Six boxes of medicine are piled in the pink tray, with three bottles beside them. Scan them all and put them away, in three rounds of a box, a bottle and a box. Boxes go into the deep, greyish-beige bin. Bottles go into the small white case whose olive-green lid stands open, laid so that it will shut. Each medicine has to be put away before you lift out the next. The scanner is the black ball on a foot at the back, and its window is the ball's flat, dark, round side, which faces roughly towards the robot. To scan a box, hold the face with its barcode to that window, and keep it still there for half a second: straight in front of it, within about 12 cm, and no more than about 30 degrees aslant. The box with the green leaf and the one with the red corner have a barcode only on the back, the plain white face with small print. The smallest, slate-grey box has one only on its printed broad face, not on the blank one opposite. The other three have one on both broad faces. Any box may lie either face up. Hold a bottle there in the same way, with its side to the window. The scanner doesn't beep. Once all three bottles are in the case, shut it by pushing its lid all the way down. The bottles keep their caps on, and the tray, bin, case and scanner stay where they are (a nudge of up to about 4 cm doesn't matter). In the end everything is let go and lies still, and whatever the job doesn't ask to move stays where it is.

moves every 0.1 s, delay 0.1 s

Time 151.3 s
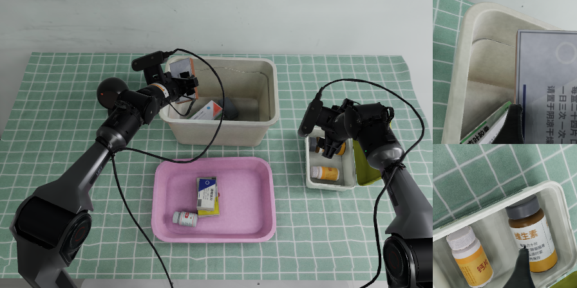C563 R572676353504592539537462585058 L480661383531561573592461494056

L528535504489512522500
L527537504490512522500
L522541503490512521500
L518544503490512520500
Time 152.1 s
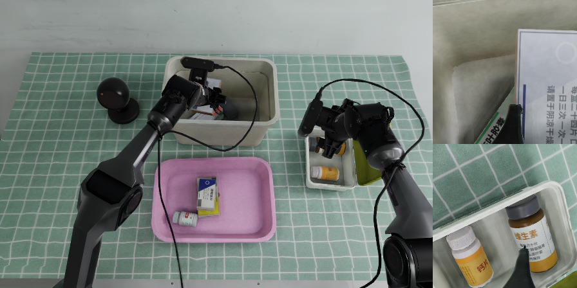C563 R572676353504592539537462585058 L493684388519583553596496471056

L497529496492503506500
L497523496493501504500
L496520496493500503500
L496519496494500503500
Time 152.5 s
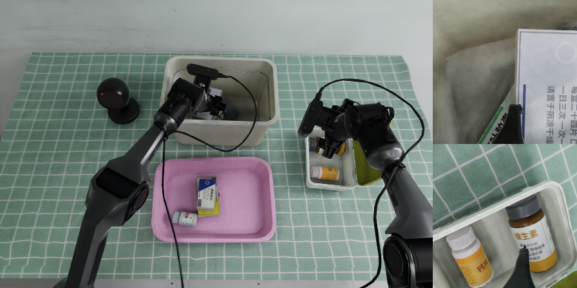C563 R572676353504592539537462585058 L494692387516587547594500467056

L496517496494500503500
L496514496495500502500
L497512496495499502500
L497513496495499502500
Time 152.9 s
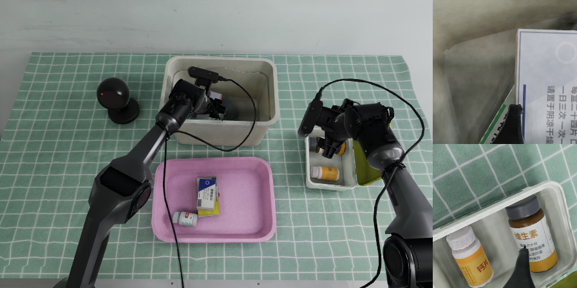C563 R572676353504592539537462585058 L493696387515589544594501466056

L498514496495499502500
L498514496495499502500
L498511496495499501500
L497508496496499501500
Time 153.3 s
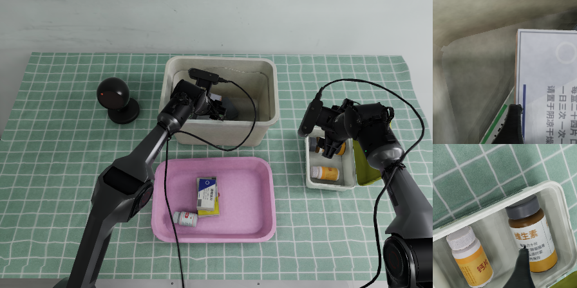C563 R572676353504592539537462585058 L493699387514590542594501466056

L497506496497499501500
L497506496497499501500
L497506496497499501500
L497505496497499501500
L498505497
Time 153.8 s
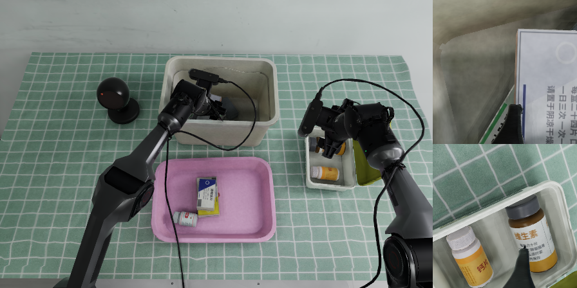C563 R572676353504592539537462585058 L493699387514590541594501466056

L499504498
L499502499
hold
hold
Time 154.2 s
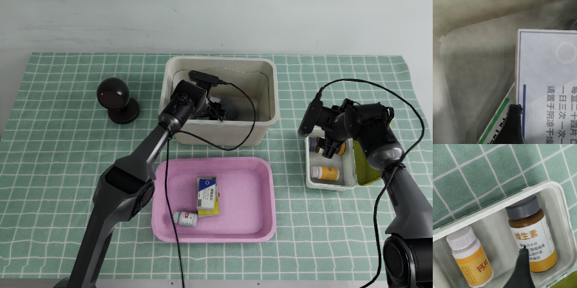C563 R572676353504592539537462585058 L492700386513591539594502466056

hold
L501499500500500500523
L500499500500500500523
L500500500500500500513
hold
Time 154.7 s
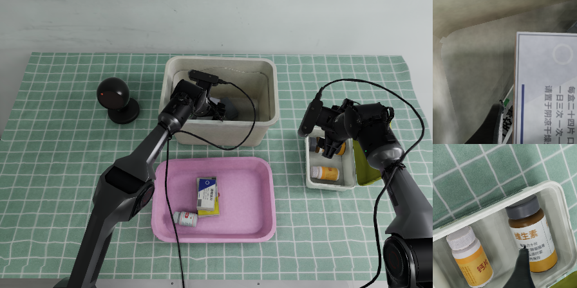C563 R572676353504592539537462585058 L492700386513591539594502466078

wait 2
L500495500501500499500
L500489500503500498500
L501480500505500497500
L502468502508499496500
L504459502509498495500
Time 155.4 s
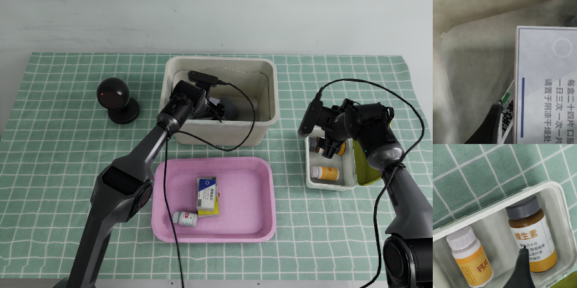C563 R572676353504592539537462585058 L492699385513591540594501466078

L505455501508497495500
L505455496507495496500
L504454492506494496500
L505454483505494497500
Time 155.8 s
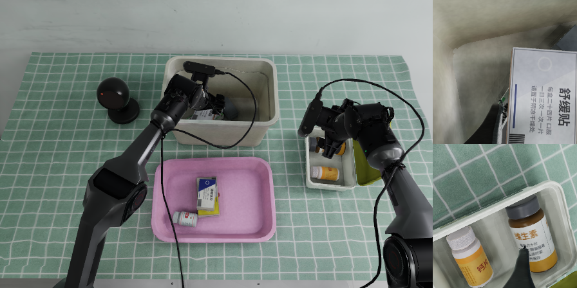C563 R572676353504592539537462585058 L492687386516587546596498471078

L504457477503495499500
L503462472502495500500
L501466469502495501500
L501470466502495502500
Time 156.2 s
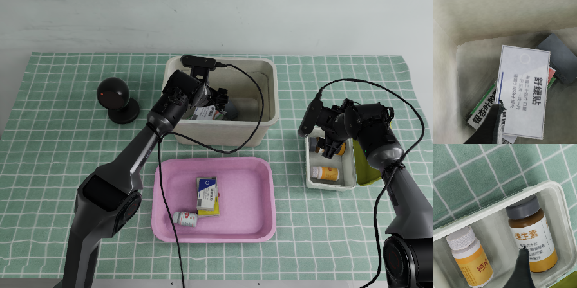C563 R572676353504592539537462585058 L494673379515585550597496477078

L500472464502495502500
L501477461501495503500
L500481460501495503500
L500491458501495503500
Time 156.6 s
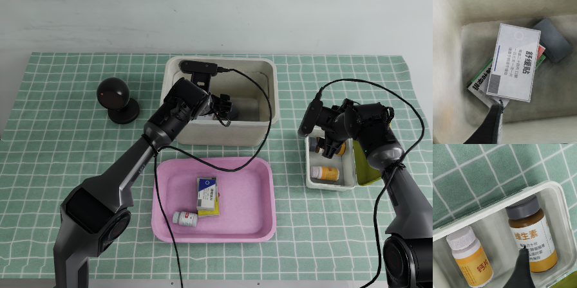C563 R572676353504592539537462585058 L494665367511585552598499482078

L500499458501496503500
L501507460500496503500
L503511462501497501500
L503514464501498500500
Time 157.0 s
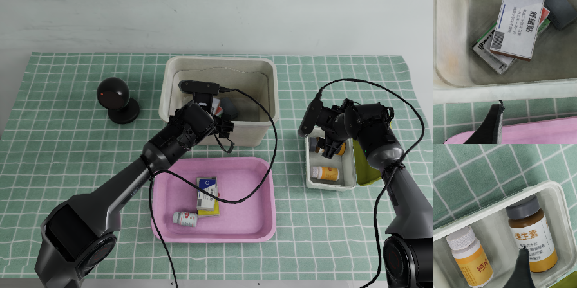C563 R572676353504592539537462585058 L493667353504587550599503487078

L503515465502498499500
L503516466502499499500
L504516467502499499500
L504517467501499498500
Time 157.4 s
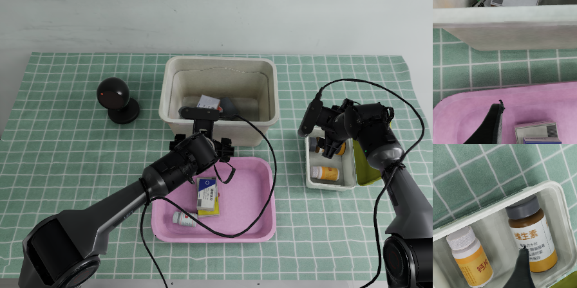C563 R572676353504592539537462585058 L493673340502587549599504490078

L504517467
L503510478
L503509481502500498500
L503508483
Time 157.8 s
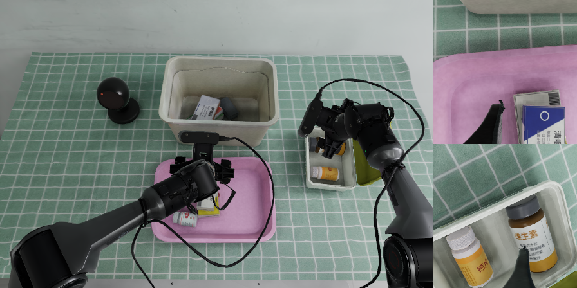C563 R572676353504592539537462585058 L493680330501588548600503492078

L503509481
L503506486
L503504489
L503503490502501499500
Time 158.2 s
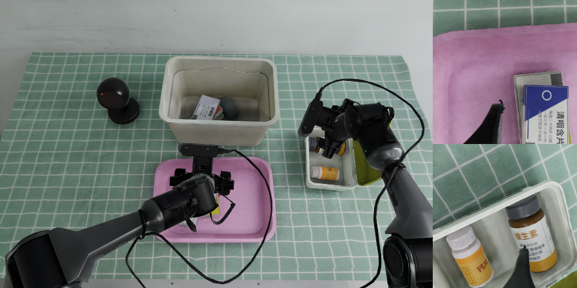C563 R572676353504592539537462585058 L493683325501588548600503493078

L503502491
L503502492
L503501493502501498500
L503501493
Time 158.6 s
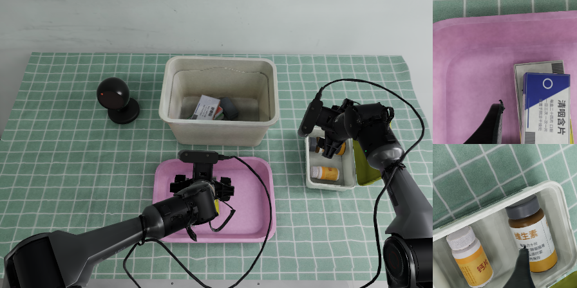C563 R572676353504592539537462585058 L493685322501588548600503493078

L503502493
L502500494
L503499497
L503497499
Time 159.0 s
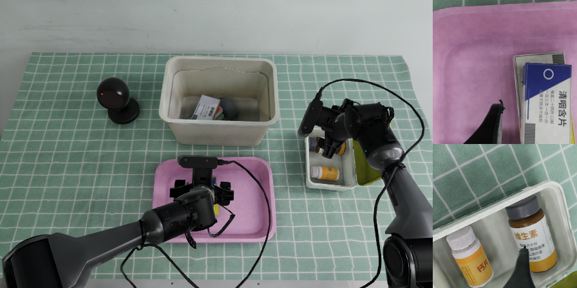C563 R572676353504592539537462585058 L493687320501588548600502494078

L503497500
L502497500
L502497500
L502497500
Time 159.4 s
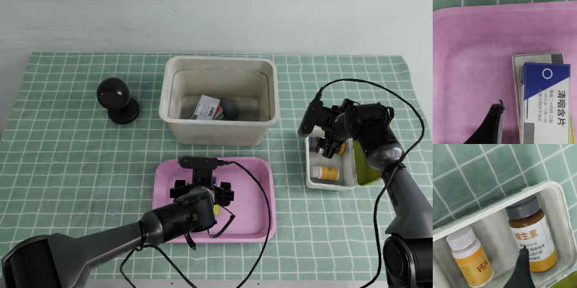C563 R572676353504592539537462585058 L493686319502587549600501493078

L501498500
hold
hold
hold
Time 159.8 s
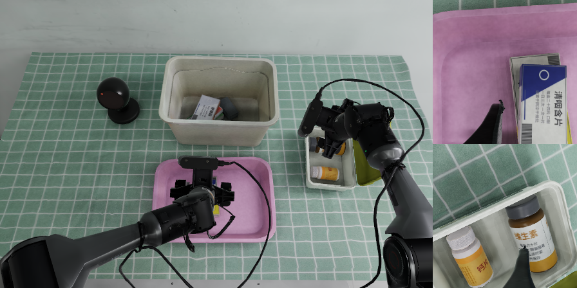C563 R572676353504592539537462585058 L494686319503587549600501492078

hold
L501508501499500500492
L502516502499500500492
L503527504
L502534506
L501528505
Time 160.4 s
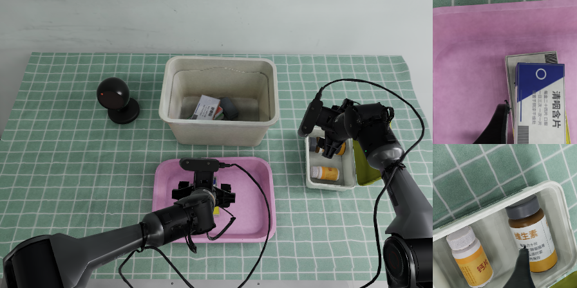C563 R572676353504592539537462585057 L495690320505587549600500491071

L500525506
L499523508
L498523508
L498518506
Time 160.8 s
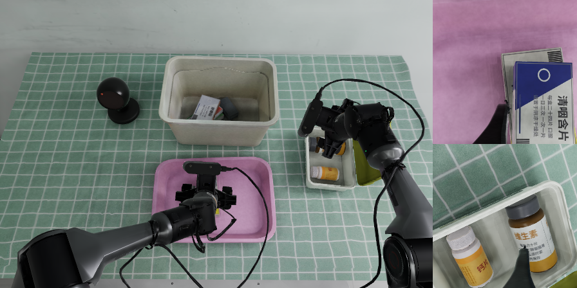C563 R572676353504592539537462585057 L496696321505587549600499491071

L497516505
L497515505
L497515505
L497513504
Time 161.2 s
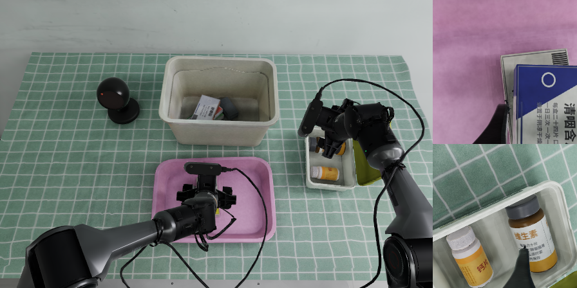C563 R572676353504592539537462585057 L496700322505587550600499491071

L497513504
L496514504
L496515504
L496513504
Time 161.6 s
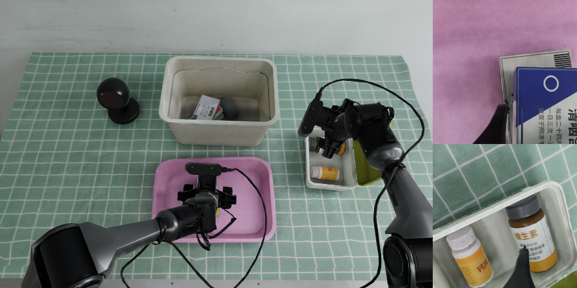C563 R572676353504592539537462585057 L496702323505587550600499491071

L496510503
L496508502
L496507502
L496507502
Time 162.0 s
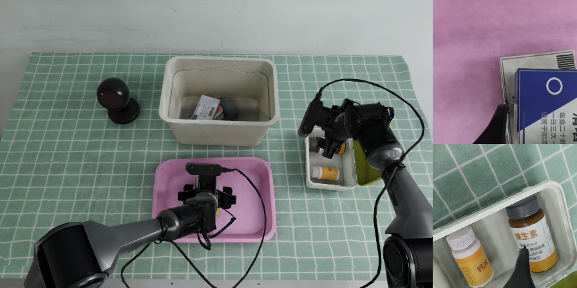C563 R572676353504592539537462585057 L496703323505587550600499491071

L496507502499498502500
L497505501
L498503501
hold
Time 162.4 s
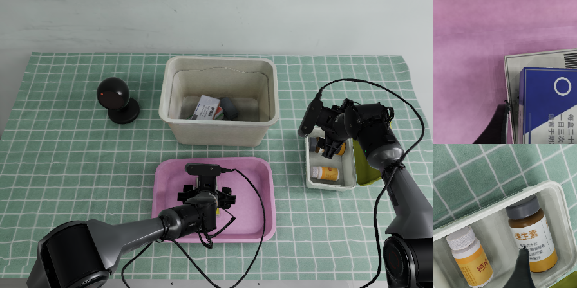C563 R572676353504592539537462585057 L495705323504587549600500492071

hold
hold
hold
L501499500500500500465
L501499500500500500465
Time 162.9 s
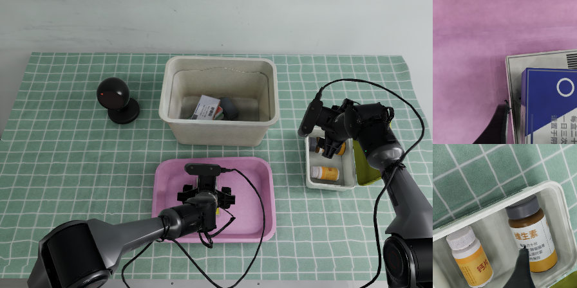C563 R572676353504592539537462585057 L495705323503587549600501492064

L501499500500500500479
L501499500500500500493
L500499500500500500493
L500499500500501500493
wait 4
L500490500500500500505
L500480500
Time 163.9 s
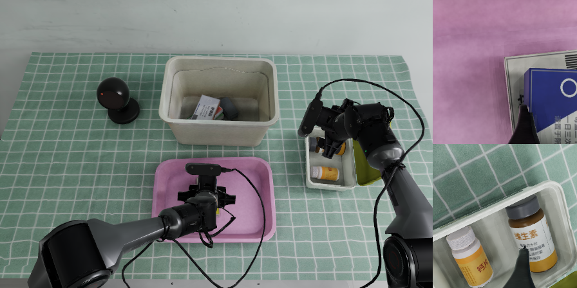C563 R572676353504592539537462585057 L496705324504587549600501491043

L492471504500499497500
L485465508501497493500
L476469514502496489500
L470475516502496487500
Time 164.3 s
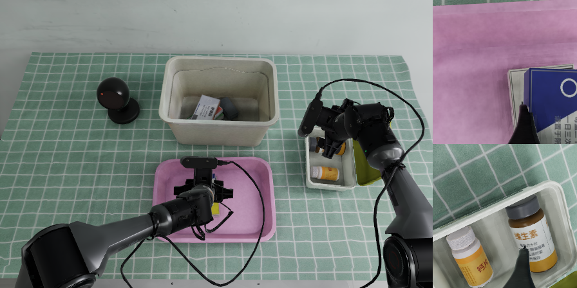C563 R572676353504592539537462585057 L493697326506587549600497493043

L466483517502496486500
L468485518504496484500
L468487518506496484500
L468487519507495483500
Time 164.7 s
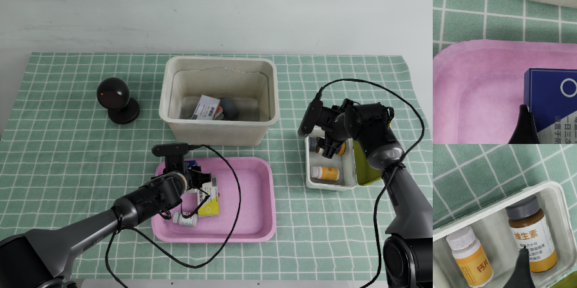C563 R572676353504592539537462585057 L481691332515584552598482499043

L469487519508493482500
L471487520510491481500
L470487521512489481500
L468487522513488483500
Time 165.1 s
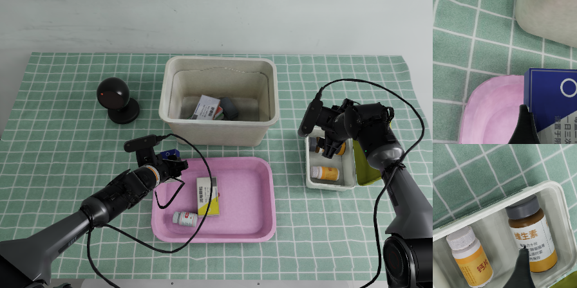C563 R572676353504592539537462585057 L469689339525576560593465507043

L466487522515487485500
L465488521516487487500
L465489519517487491500
L463490519517485494500
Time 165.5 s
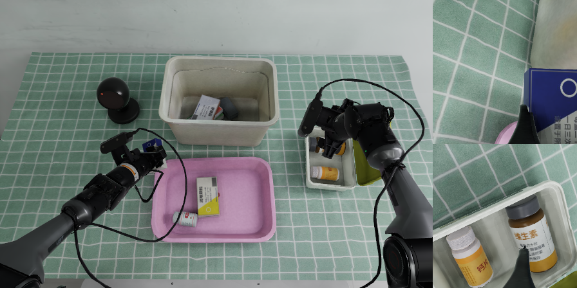C563 R572676353504592539537462585057 L457687346527563572585449514043

L463490519517483494500
L463492519517482494500
L464493518516481494500
L464493518515480494500
